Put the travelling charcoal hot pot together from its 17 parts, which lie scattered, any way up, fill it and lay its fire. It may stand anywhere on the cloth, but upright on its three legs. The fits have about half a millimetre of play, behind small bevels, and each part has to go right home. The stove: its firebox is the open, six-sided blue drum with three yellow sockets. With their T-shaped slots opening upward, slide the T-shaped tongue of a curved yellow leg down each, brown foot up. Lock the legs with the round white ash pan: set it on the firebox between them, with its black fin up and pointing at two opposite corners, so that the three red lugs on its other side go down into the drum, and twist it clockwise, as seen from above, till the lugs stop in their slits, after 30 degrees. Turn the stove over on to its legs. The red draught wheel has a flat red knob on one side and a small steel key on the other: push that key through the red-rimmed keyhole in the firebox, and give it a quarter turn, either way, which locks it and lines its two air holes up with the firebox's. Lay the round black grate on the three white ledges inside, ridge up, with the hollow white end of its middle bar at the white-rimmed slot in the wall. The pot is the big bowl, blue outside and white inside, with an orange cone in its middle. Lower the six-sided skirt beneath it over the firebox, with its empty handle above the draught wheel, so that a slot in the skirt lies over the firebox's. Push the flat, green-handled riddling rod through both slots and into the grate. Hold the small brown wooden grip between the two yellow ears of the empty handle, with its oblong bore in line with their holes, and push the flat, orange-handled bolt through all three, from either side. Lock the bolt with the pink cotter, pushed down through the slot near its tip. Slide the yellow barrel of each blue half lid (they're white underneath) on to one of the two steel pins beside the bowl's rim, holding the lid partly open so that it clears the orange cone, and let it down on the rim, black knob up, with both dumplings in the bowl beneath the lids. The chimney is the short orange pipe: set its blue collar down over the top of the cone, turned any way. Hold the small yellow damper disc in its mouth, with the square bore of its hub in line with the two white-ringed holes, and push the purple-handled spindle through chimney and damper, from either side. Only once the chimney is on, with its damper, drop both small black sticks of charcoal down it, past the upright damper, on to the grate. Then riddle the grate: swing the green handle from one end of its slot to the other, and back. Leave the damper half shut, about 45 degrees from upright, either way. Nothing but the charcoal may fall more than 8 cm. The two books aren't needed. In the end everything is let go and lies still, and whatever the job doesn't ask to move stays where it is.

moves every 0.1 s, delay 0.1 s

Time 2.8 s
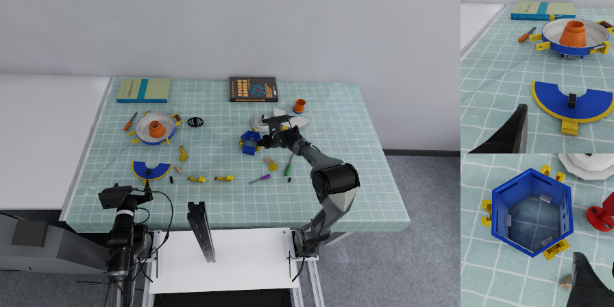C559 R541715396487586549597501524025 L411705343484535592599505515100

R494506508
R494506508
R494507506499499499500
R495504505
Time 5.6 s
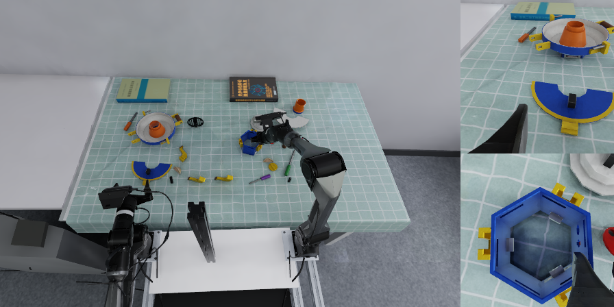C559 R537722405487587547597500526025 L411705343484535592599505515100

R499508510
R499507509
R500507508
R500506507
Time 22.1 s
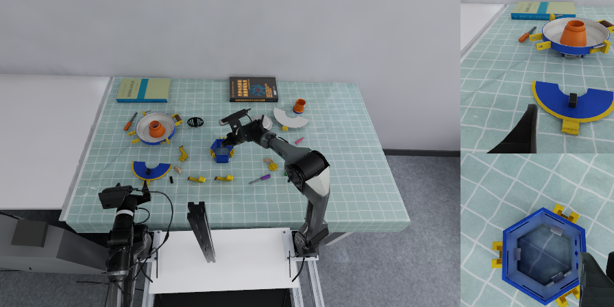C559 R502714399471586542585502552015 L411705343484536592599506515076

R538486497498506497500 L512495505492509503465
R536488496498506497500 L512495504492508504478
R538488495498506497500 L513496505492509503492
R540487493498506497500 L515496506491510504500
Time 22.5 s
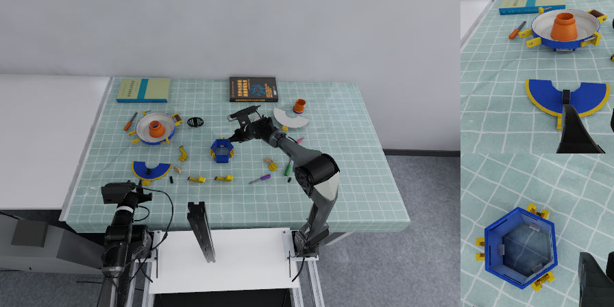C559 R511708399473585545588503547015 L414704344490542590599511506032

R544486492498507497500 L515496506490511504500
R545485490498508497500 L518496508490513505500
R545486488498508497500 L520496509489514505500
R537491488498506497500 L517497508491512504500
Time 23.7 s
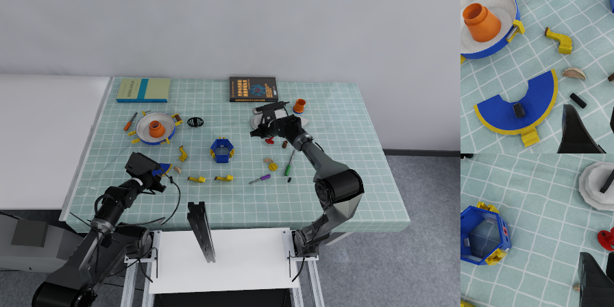C559 R532696397480583552594502533015 L434703353518572567585523453032

R506507494497500497500 L536508513489521504500
R505506494497500497500 L537509512489521504500
R505506494497500497500 L539511511490521504500
R505506494497500497500 L539512510490522503500
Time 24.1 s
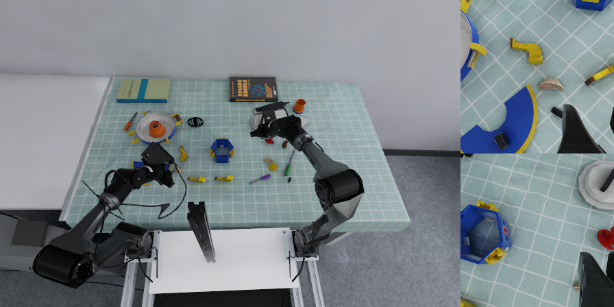C559 R533696396480584551594502533015 L445705358527580553570521432032

R505506494497499497500 L540515509490522503500
R505506494497499497500 L541517508490522503500
R504505495497500498500 L542519505491522502500
R504505496497500498500 L543520504491522501500
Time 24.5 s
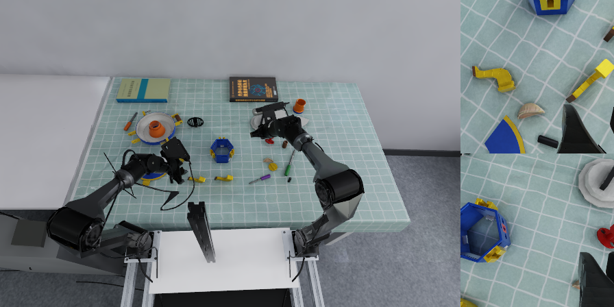C559 R533696396481584551594502533015 L458711361534587536551515415032

R504504496498500498500 L531514501494516500500
R504504496 L530515499494515500500
R504504496 L530516498494514500500
R504504497 L529516498494514500500
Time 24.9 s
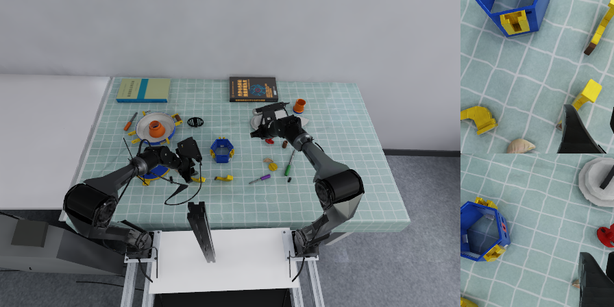C559 R533697396481584550594502533015 L468717362538590523534510406032

R503504497 L526514497494513500500
R503504497 L522512496495511500500
R503504497 L520510496496509499500
R503504497 L517509496496507499500
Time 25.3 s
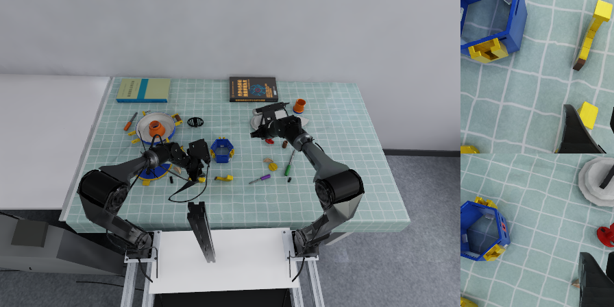C559 R533697396481584550594502533015 L475722362540591514521506402032

R503503497 L514507496496506499500
R503503497 L512506496497505499500
R502503497 L511505496497505499500
R502502498 L511505495497505499500
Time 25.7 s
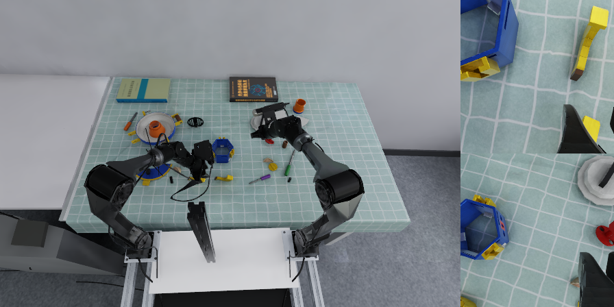C559 R533697395482585550594501533015 L478724363541591510516504401032

R502502498 L512505495497505499500
R501501498 L511505495497504499500
R502501498 L508503496497503500500
R502501498 L506501496
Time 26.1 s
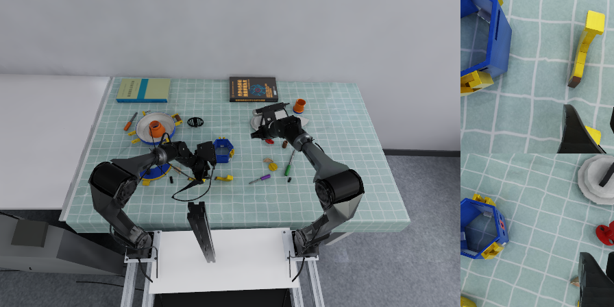C559 R533697395482585550594501533015 L480725362541591508512503401032

R501501498 L505500496
R501502498 L504501496
R501502498 L503501496
R501502498 L503501496
R501501498 L503501496
R501501498 L503501496
R501501499 L503501496
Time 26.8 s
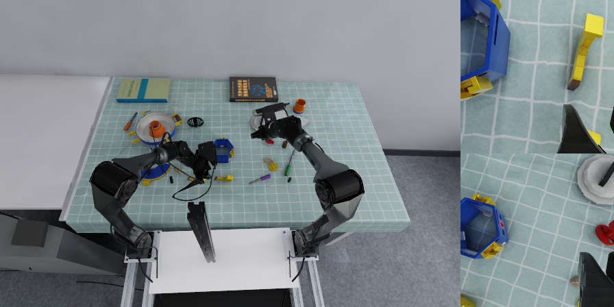C559 R534697395482585550594501533015 L481725362541591507511502401032

L502501497
L501501498
hold
hold
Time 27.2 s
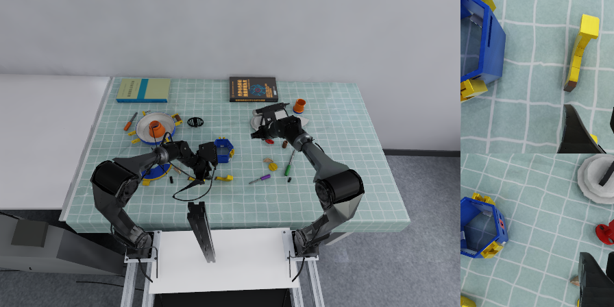C559 R534697395482585550594501533015 L481726361541591505510501401032

hold
hold
hold
hold
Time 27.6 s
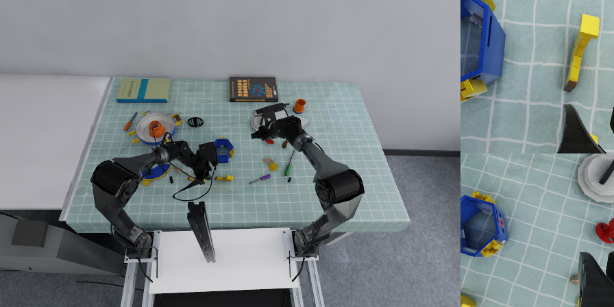C559 R534697395482585549594501533015 L481726361541591505510501401032

hold
L501501500
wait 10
L494498501
L488495503
L475491504500502501500
L464486504500504501500
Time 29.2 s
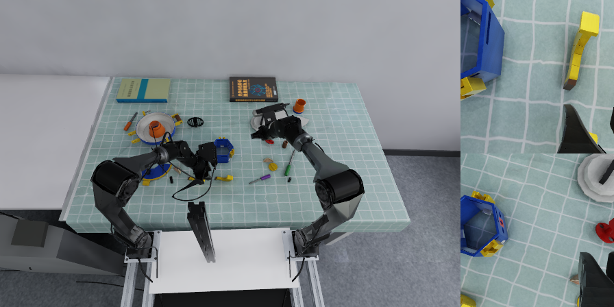C559 R534697395482585549594501533015 L480726362541591504510500400032

L469486503501504501500
L466491501501505501500
L463495499501506501500
L461498497501506501500
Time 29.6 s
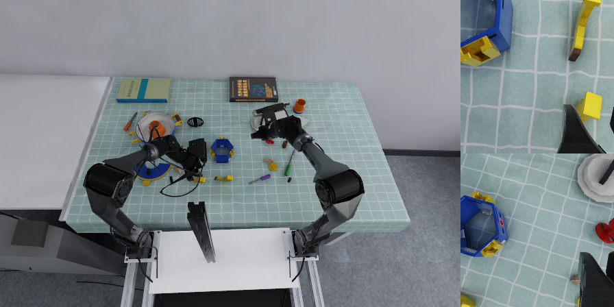C559 R534697395482585549594501533015 L470723363541591502507500400032

L473499496500504501500
L479502494500504500500
L481504493500504499500
L480505493500503499500
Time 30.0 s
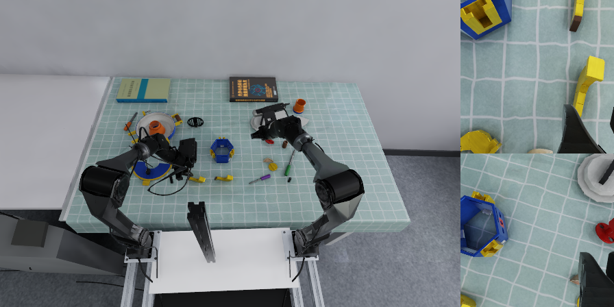C559 R534697395482585549594501533015 L461723363541591501503500400032

L483504494501503499500
L486503495
L489502495
L490501495
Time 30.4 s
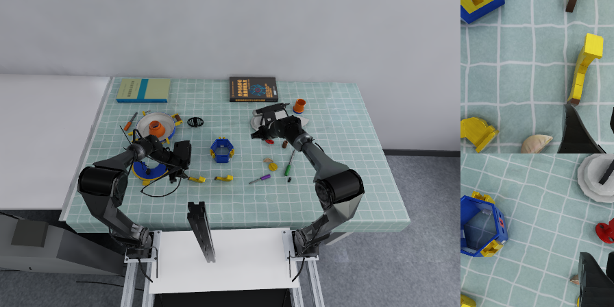C559 R534697395482585549594501533015 L456725363542591500500500400032

L490501495500501499500
L490502494
L491502494
L494501494
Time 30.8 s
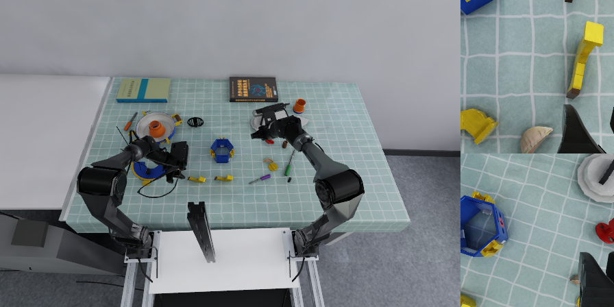C559 R534697395482585549594501533015 L454726362542591500499501400032

L497499495
L498499496
L498499496
L498499496
L498499496
L498499496
L499498496
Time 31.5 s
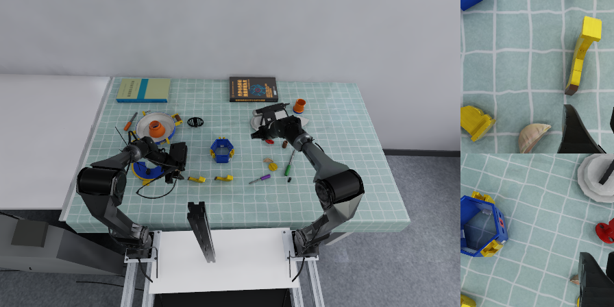C559 R534697395482585549594501533015 L453727362542591500499501400032

L499498498
L500499499
hold
hold
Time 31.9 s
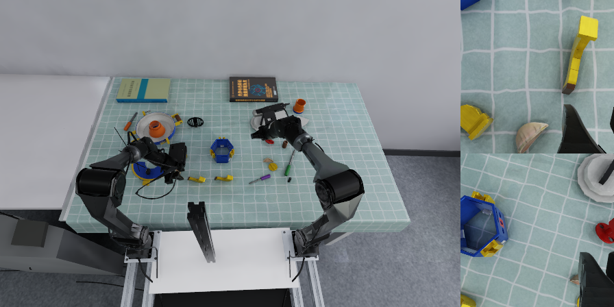C559 R534697395482585549594501533015 L453726361542591500499501400032

L502501499
L505502499
L509505500
L514509501
L517513503501500501500
L518517503
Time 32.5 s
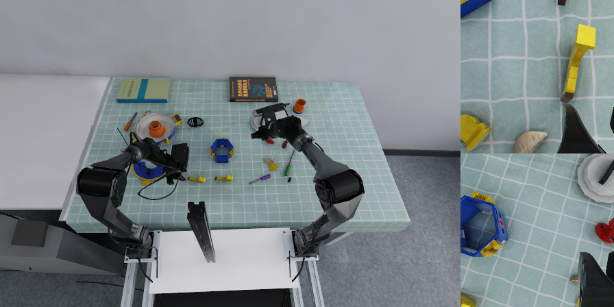C559 R534697395482585549594501533015 L455727361543590500497501400032

L512514503
L509515502
L508515502
L507514502
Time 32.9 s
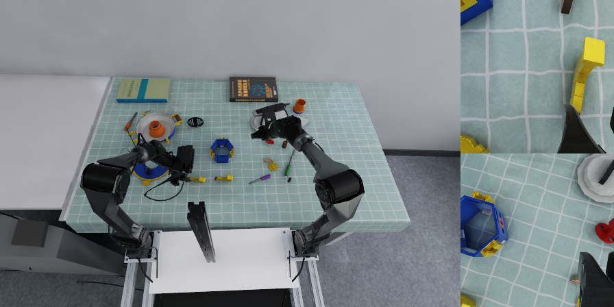C559 R534697395482585549594501533015 L460731361543590500497501400032

L506513502
L505513501
L504513501
L503511501
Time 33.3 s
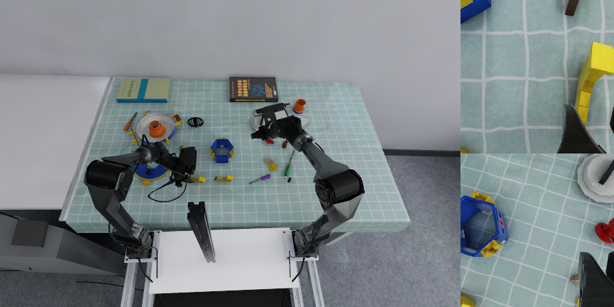C559 R534697395482585549594501533015 L461734361543590500498501400032

L503511501
L503511501
L503510501
L502509501
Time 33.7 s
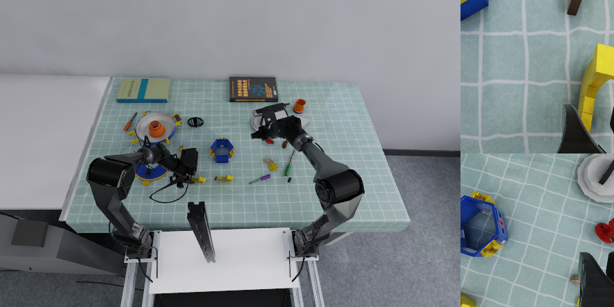C559 R534697395482585549594501533015 L462736361543590500498501400032

L501507500
L501506500
L500506500
L500505501
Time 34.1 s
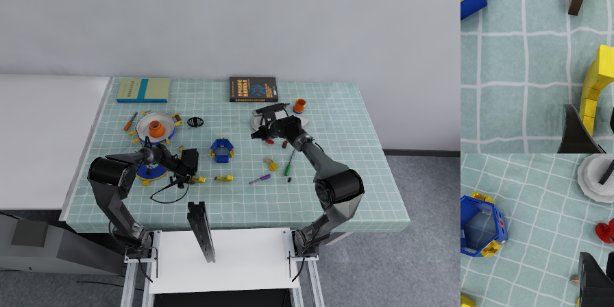C559 R534697395482585549594501533015 L463737361543590500498501400032

L500505501
L500505501
L500505501
L500505501
L500504501
L500502500
hold
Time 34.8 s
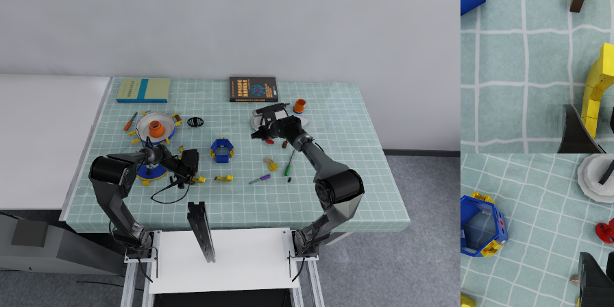C559 R534697395482585549594501533015 L463738361542591500499501400032

hold
hold
L500500500500500501469
L500500500500500501469
L500500500500500501484
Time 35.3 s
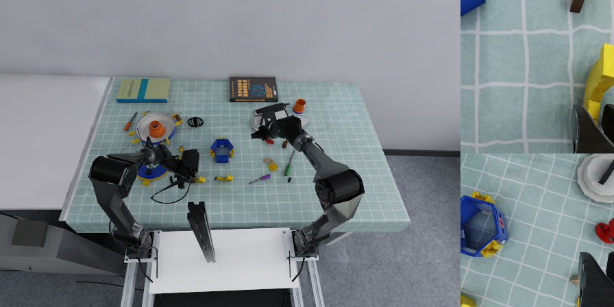C559 R534697395482585549594501533015 L463738361542591500498501400013

L499500500500500501492
L499500501500500501493
L499500501500500501493
hold
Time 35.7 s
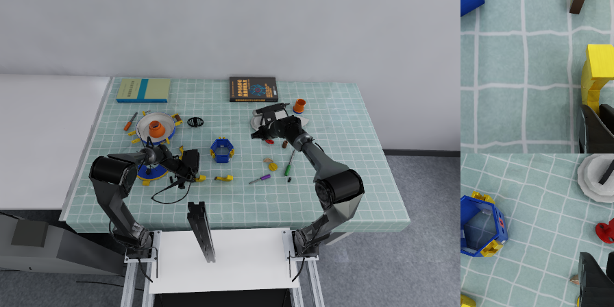C559 R534697395482585549594501533015 L463738361542591500499501400009

hold
hold
hold
L498497501
L498494501
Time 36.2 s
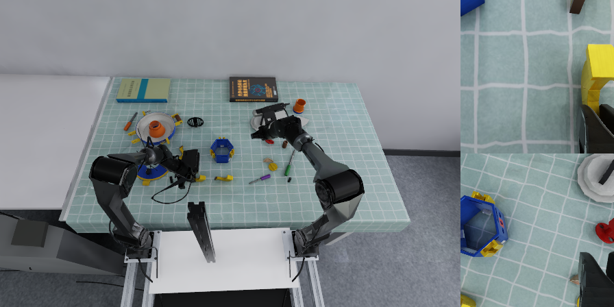C559 R534697395482585549594501533015 L463738361541591500499501400009

L497486501
L497478501
L497471501
L497469501
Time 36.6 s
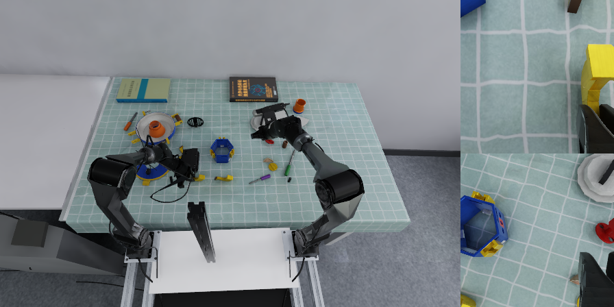C559 R534697395482585549594501533015 L462735361540592500498500400009

L497474500
L498479500
L499486500
L499490501
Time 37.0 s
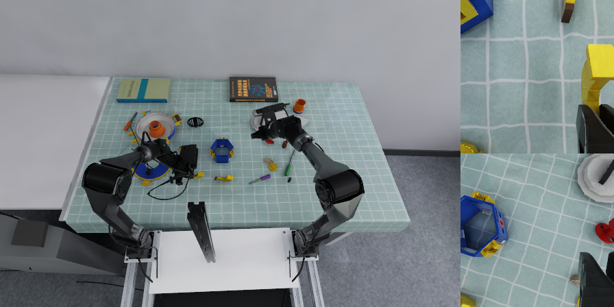C559 R534697395482585549594501533015 L462729361540592499498500400009

L499492501
L499493501
L500493501
L500493502
L500493501
L499493501
L500493502
L500493501
L500493501
L499493502
L500493502
R499505498498499501500 L499491501502501499493
R498509497495499502500 L499489500503503500493
R495520493490498504500 L498484499506509502493
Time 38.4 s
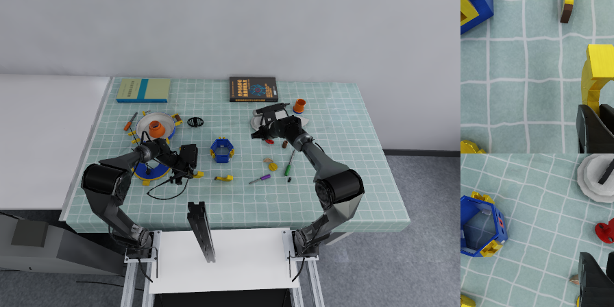C559 R534698395482585549594501533015 L462728361540592499497501400009

R491530489485497507500 L497481498507514505493
R487535486482496510500 L495477497509518507493
R484536485481495513500 L494475496510520508493
R482534485482495516500 L492474497511520509493
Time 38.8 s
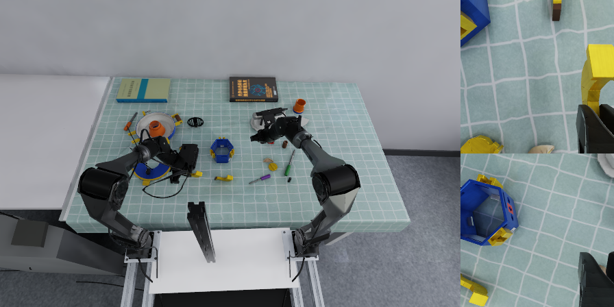C559 R532706392474590536593513534015 L460724361534594501484507402009

R480531485482496517500 L490473498511520510493
R480526487484496519500 L489474501511520512493
R479523489485497520500 L489475505512519512493
R480518494488498522500 L492480514512518513493
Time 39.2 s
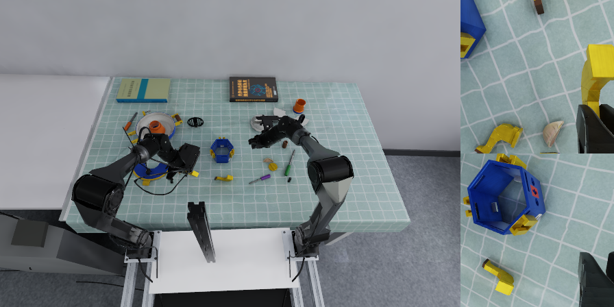C559 R526714389456588519587537533015 L457717361523597506461515409009

R480514497490499523500 L496483522512518513493
R482509502492501524500 L501487531513518513493
R483506506494502525500 L505493536512518513493
R487503512497505525500 L508496539512518513493
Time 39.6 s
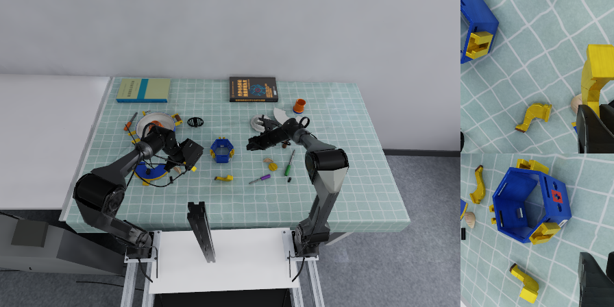C559 R521719391436576512576559527015 L456712369511598516442520421009

R490501515499506524500 L510496540512517513493
R495499518501508522500 L514494542513517512493
R498498520502508521500 L517493543514518511493
R499498515502507516500 L520492542514518511493
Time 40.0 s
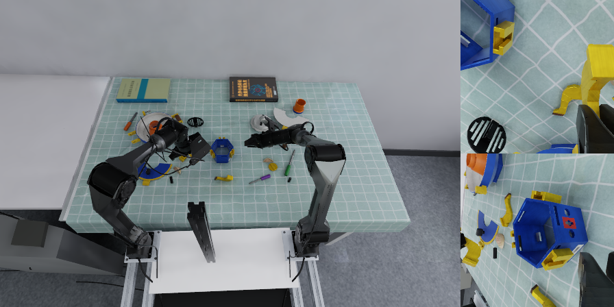C559 R519720397421558518561576521015 L460712381501596527425518437009

R500498511502505512500 L522492542515518512493
R499498504501502507500 L525491540515518512493
R498499500500500504500 L526491539515518511493
R497500497 L518492527510512507493
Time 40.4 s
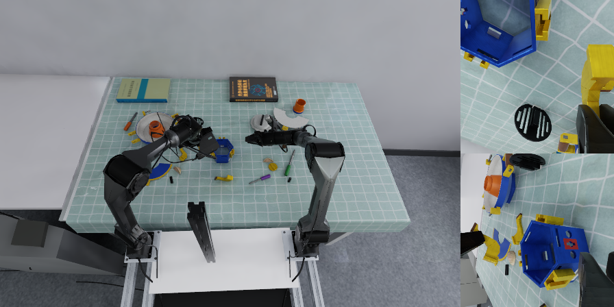C559 R520719402417550525554581520015 L467711394496591541412516455009

R497500497 L520491526510512507493
R497500497 L524490528512514508493
R497500497 L520491522510512507493
R497500497 L523491523510513507493
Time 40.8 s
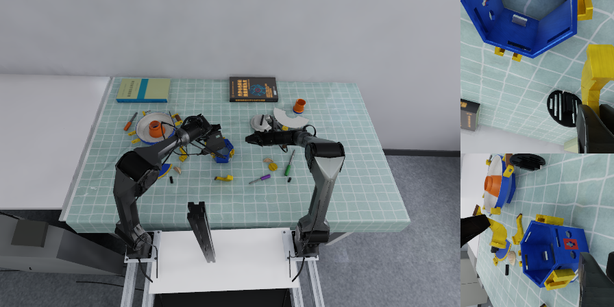C559 R520719402417550525554582520015 L474710402494586551405512470009

R497500497 L527490525511513508493
R498500497 L523490521510511506493
R498500498 L523491518510511506493
R499500498 L521491517509510506493
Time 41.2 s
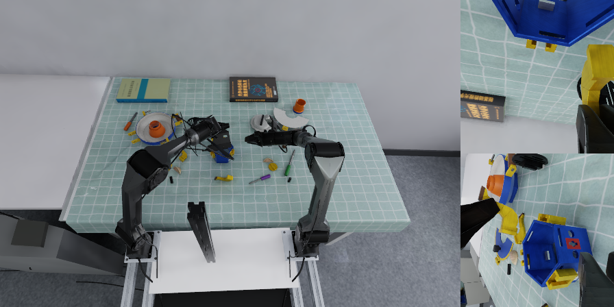C559 R519719401416548524553582520015 L482709408495580559402506483009

L522491517509510506493
L516492512507508504493
L513495510506506503493
L511497509505505502493
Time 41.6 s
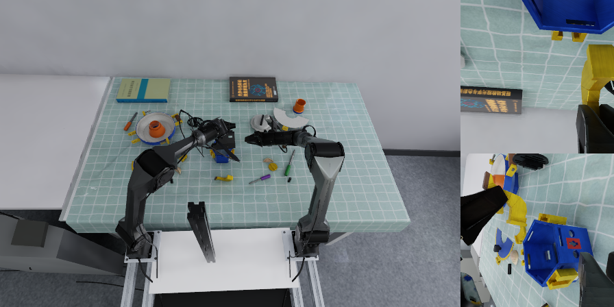C559 R519719401416548524553582520015 L488709412496576565400501492009

L511497509505505502493
L508496507504504501493
L505497505503503500493
L503499504503502500493
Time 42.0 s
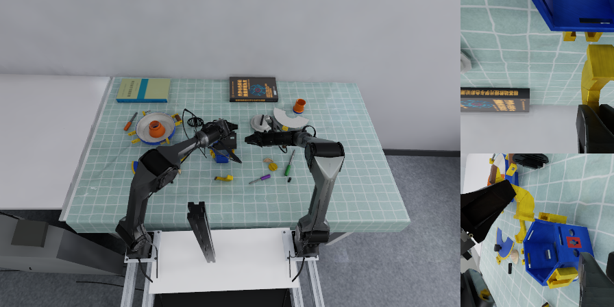C559 R519719401416548524553583520015 L490710414497574568400499496009

L503502503
L502503502
L501504501
L500503501
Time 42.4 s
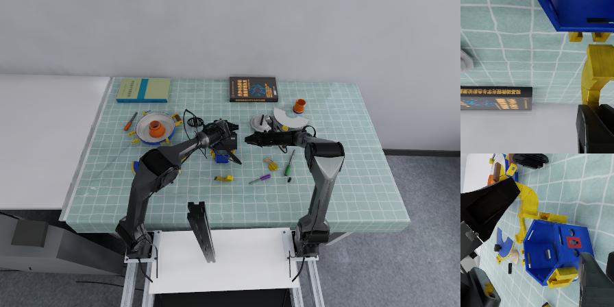C559 R519719401416548524553583520015 L491712415497572569400499497009

hold
hold
L500498501
L500498501
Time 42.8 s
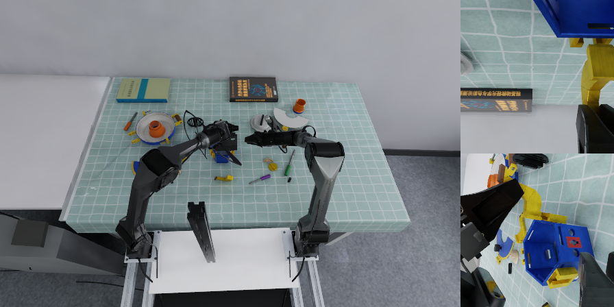C559 R519719401416548524553583520015 L491713415498572569400499497009

L500498501
L500498501
L500498500
L499498500
L500498500
L500498500
L500498501
L500498501
L500497501
L499498501
L499498502
L500499501
L501499500
L502500500
L503501500501500500493
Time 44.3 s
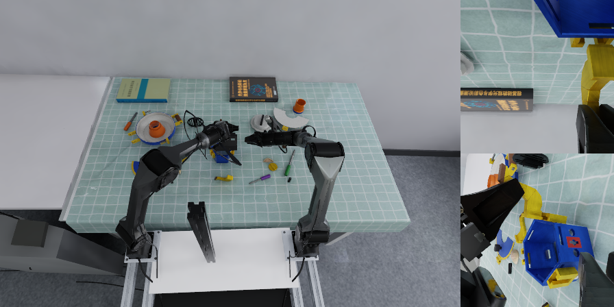C559 R519719401416548524553583520015 L491713415498572569400499498009

L503501500
L502500500
hold
hold
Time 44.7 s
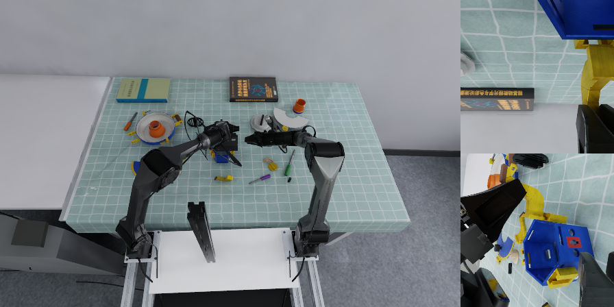C559 R519719401416548524553583520015 L492713415498572570400499498009

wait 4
L500500501
L499501501
L499502501
L499502501
L499503501
L498504501
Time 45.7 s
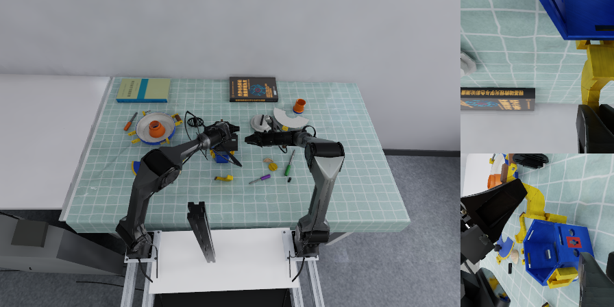C559 R519719401416548524553583520015 L492713415498571570400499498009

L498504501
L498504501
L498503501
L498503501
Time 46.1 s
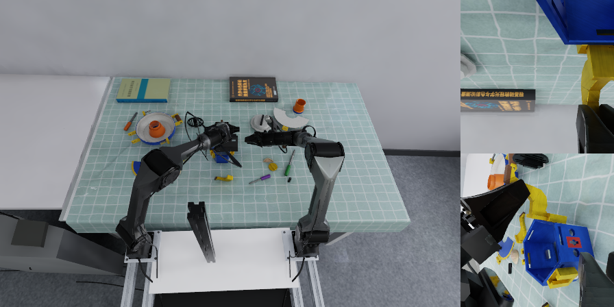C559 R519719401416548524553583520015 L492714415498571570400499498009

L498502501
L498502501
L498501501
L498501501
L498501501
L498501501
L498501501
L498501501
L498501501
L498501500
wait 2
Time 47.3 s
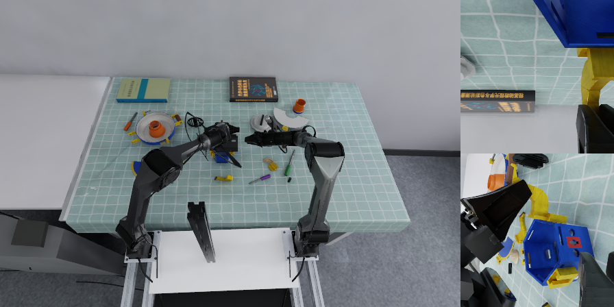C559 R519719401416548524553583520015 L492715415498571570400499498009

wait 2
L498500501500499499493
L498501501
L499504501
L500506500
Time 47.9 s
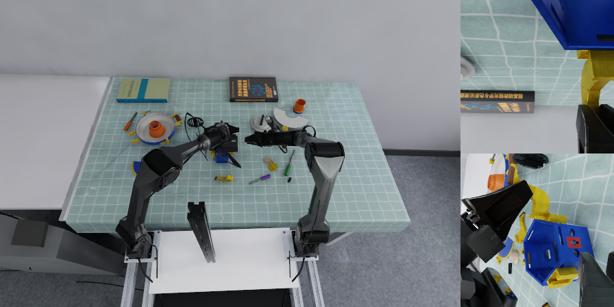C559 R519719401416548524553583520015 L492715415498572570400500498009

L500508500
L500509500
L499507501
L500506500
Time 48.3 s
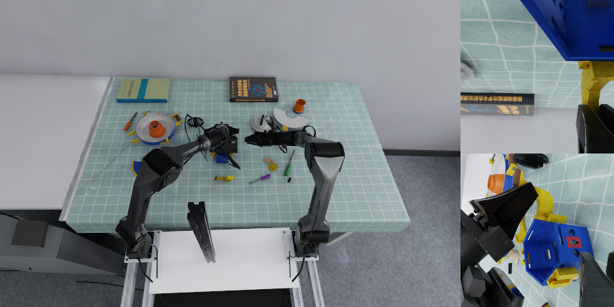C559 R519719401416548524553583520015 L492718415498571570400500498009

L501506500
L501506500
L501505500
L501504500
